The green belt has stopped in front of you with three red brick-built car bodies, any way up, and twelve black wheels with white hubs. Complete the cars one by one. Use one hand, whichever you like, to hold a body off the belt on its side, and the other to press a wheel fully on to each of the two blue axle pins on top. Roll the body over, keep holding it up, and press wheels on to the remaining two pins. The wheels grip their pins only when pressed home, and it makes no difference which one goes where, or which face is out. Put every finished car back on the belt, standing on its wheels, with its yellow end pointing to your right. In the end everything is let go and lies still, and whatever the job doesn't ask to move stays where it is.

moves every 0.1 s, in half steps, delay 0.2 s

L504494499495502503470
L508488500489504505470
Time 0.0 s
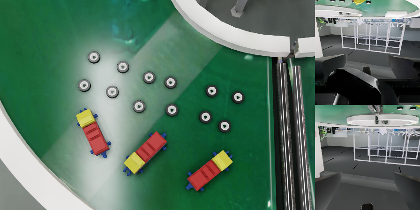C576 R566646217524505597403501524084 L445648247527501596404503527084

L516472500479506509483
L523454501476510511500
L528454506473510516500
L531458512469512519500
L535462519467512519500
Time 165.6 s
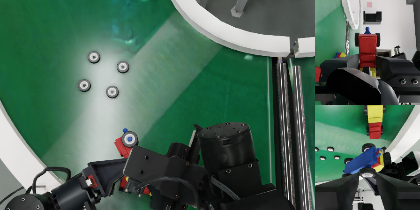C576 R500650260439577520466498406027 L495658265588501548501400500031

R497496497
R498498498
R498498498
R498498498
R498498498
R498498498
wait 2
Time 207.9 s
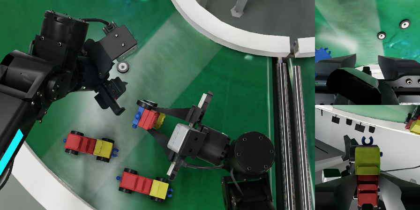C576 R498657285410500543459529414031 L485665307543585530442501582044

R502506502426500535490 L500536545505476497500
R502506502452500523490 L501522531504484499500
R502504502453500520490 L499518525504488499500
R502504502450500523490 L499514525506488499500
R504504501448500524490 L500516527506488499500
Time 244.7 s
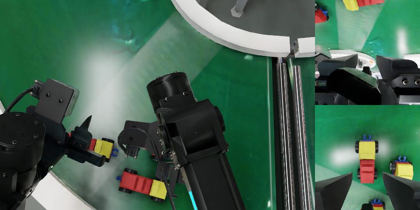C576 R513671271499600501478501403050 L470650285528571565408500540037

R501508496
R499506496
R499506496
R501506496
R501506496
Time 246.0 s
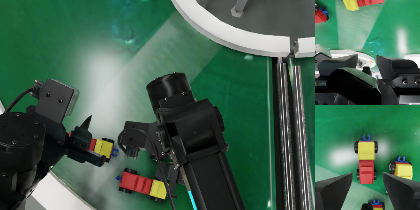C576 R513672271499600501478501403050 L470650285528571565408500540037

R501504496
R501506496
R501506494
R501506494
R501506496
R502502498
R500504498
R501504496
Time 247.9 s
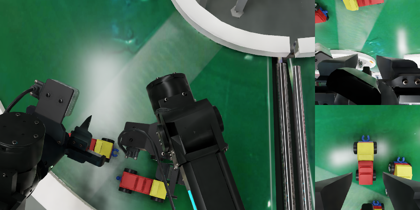C576 R514672271500600500478500403050 L470650285528571565408500540037

hold
R501506494
R501506494
R501504496
R501504496
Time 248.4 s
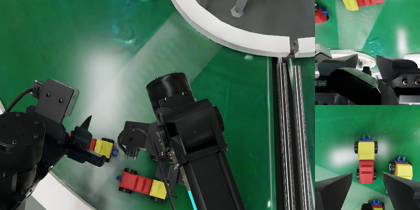C576 R513672271499600500478500403050 L470650285528571565408500540037

R501504496
hold
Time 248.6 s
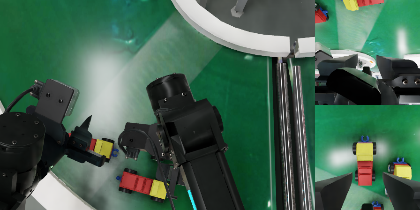C576 R514673270500600499478499403050 L470650285528571565408500540037

done
